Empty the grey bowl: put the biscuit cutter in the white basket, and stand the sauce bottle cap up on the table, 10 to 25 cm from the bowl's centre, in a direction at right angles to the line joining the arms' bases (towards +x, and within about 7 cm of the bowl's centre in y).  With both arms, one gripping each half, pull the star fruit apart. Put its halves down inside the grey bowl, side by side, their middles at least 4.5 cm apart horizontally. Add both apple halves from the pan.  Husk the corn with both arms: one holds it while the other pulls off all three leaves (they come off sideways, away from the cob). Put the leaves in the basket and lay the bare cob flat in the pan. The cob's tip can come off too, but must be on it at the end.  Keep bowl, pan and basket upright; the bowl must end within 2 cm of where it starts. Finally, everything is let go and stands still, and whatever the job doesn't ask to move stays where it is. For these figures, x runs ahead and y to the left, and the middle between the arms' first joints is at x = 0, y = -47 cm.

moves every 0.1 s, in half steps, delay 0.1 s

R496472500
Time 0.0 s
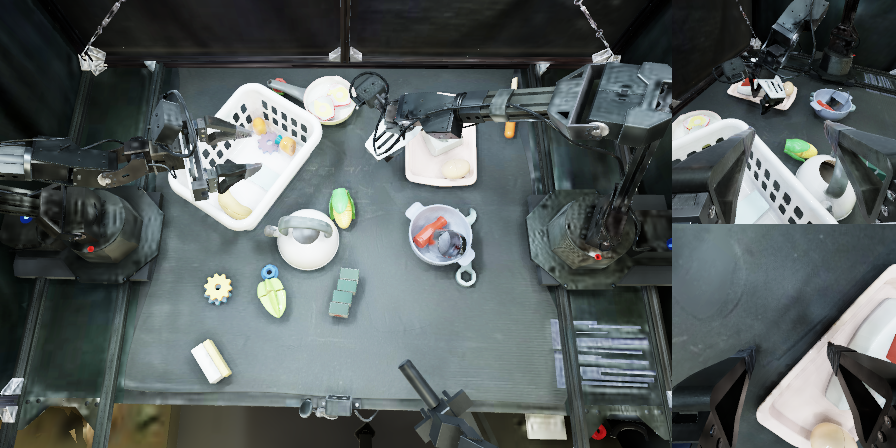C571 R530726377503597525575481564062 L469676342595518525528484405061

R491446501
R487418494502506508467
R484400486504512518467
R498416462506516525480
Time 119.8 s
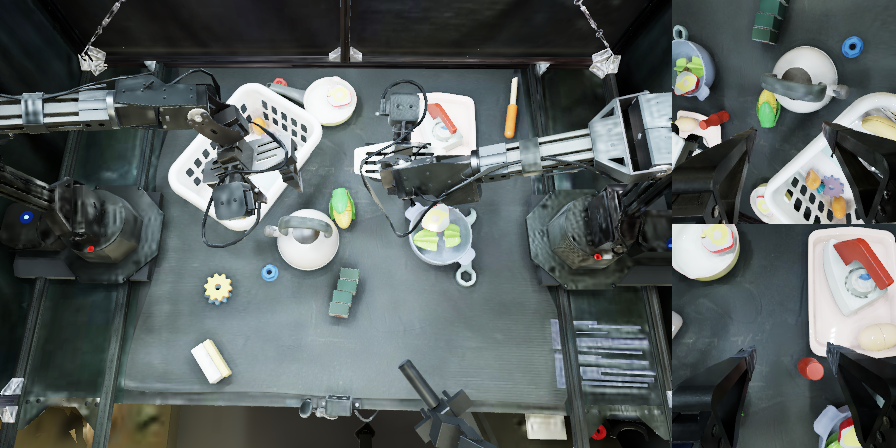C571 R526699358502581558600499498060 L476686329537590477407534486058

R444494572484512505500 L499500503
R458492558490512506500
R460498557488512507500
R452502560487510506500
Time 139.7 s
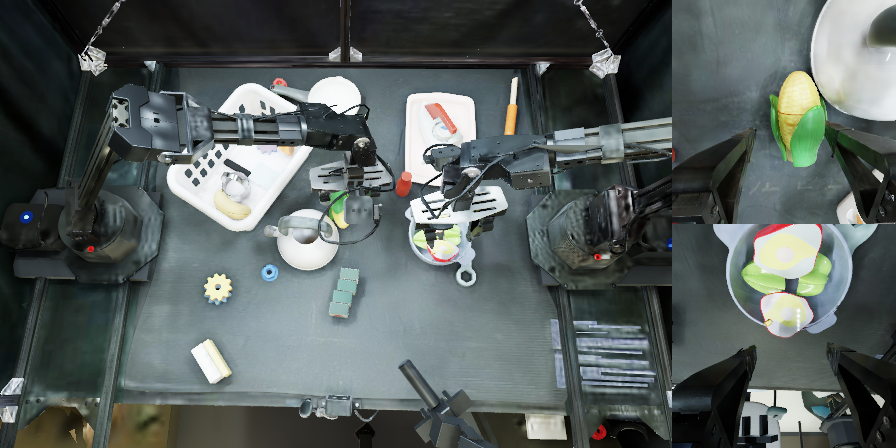C571 R550704315504597476599499515060 L501728342490597479402486485053

L502508499500500500460
L503508498500500500460
L502510499500500500460
L503508498500500500460
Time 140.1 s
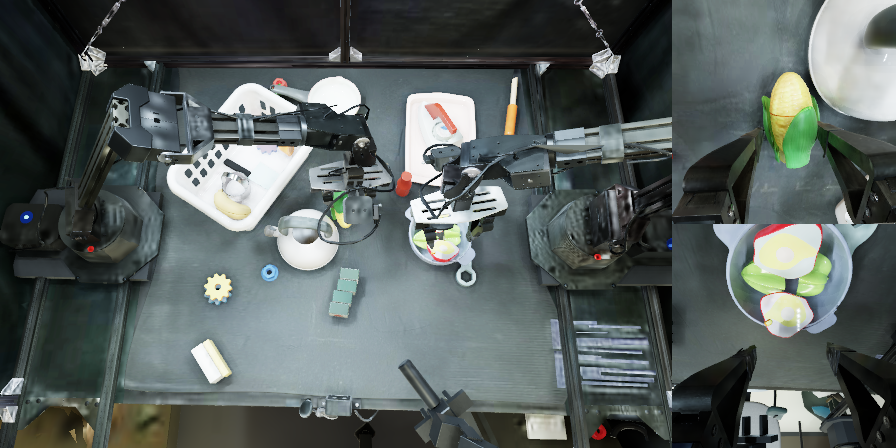C571 R550704315504597476599499515060 L501728341489597479402486485044

L502508499
L502508499
L503508498
L503508498
L503508498
L502508499
L504508500
L502508499
L503508501
L503508501
L503508501
L502508499
R487490506503508505491 L502478499
R474480511507516512491 L502448499
R477482509506512510495 L504452500
R470476512509516515500 L509446499500488488490
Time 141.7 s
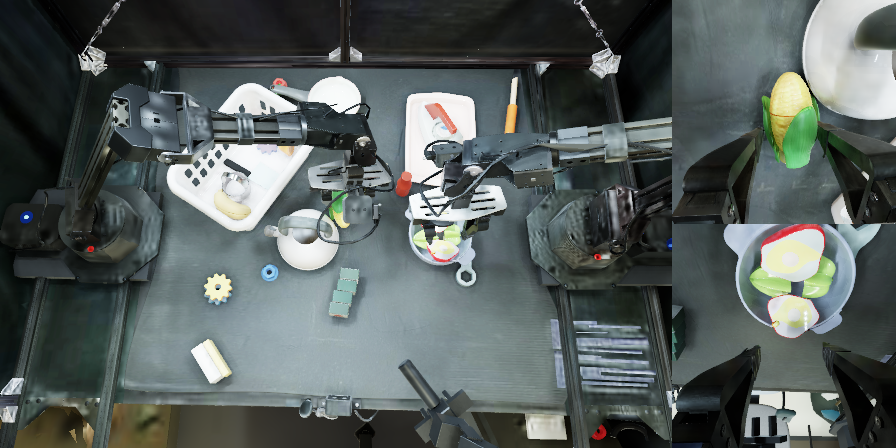C571 R548703316501597477599502510053 L500727341487597478402484486044

R457468517514524522500 L510440501498478478490
R444458520515528528500 L508438502496468470490
R443456518516528530500 L503442505493462469490
R443456518514526531500 L502446508490458469490
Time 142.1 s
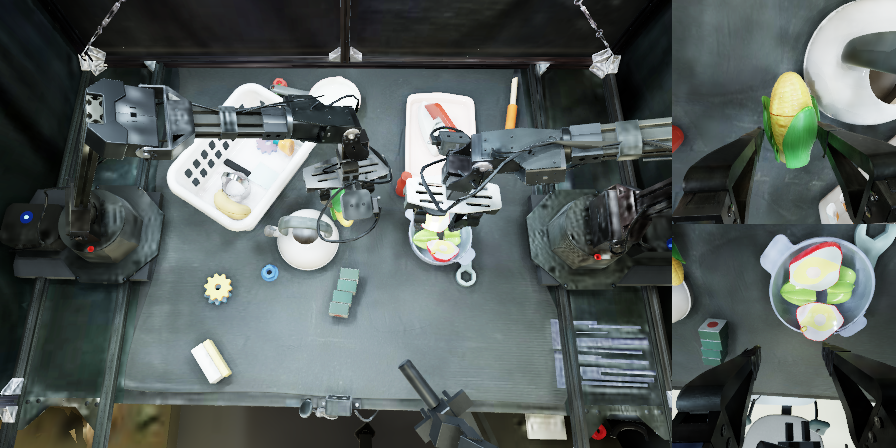C571 R541697320484598487599515493053 L500720339499597475404492474044

R443456518513526532500 L501448509490458469490
R442456520513526532500 L499450506487460468490
R442454520512526535500 L499450506486460469490
R441454518512526535500 L497452507482458471490
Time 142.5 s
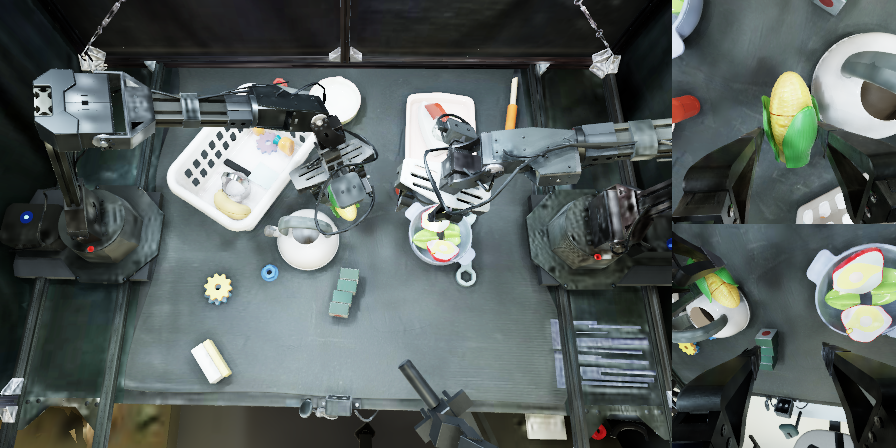C571 R532690325465594500591534477053 L500715338521593471412505452044

R441454518510524536500 L494454506482460471490
R441454518508522535500 L494454506479460470490
R441452518508522535500 L496452505479460470490
R439458519507522538500 L496454505478462471490
